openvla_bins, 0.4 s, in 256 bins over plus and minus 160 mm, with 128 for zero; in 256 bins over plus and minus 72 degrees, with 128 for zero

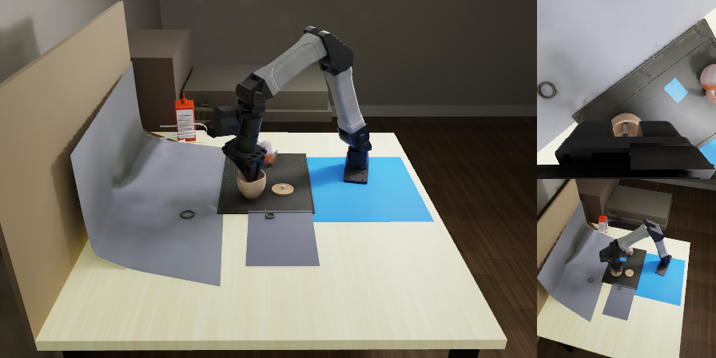R -43 7 1406, -18 78 60, 59 -40 70, 7. Camera 723, 0 -88 -47

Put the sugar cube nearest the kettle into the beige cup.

129 117 122 126 125 132 74
